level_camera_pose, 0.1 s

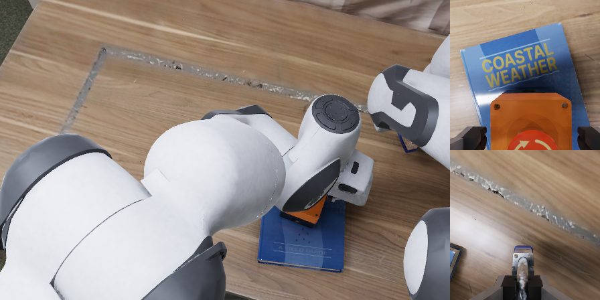R 373 916 505, -1 100 4, 98 0 22, 9. L 159 937 382, 1 100 1, 93 0 -38, 75. Camera 1038, 0 90 44, 100 0 0
R593729376499600504598500522009 L540734346501600501593500462075

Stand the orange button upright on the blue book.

R593728376499600504598500521000 L527719341500600500593500464078
